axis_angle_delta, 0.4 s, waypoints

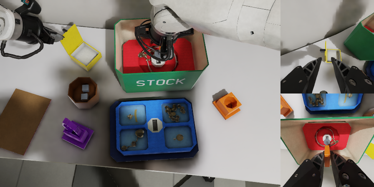R 516 -9 189, 29 3 -96, -11 99 0, 13. L 542 321 131, 44 -41 -80, -51 -84 15, 29. Camera 88 12 787, 39 4 -92, 9 -100 0

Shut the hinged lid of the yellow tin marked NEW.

right position: -5.0 -0.1 8.6; rotation: 0.95 -0.24 0.19 0.2; gripper: 0.0
left position: 1.5 -0.7 -2.5; rotation: 0.84 -0.49 0.25 0.6; gripper: 2.6
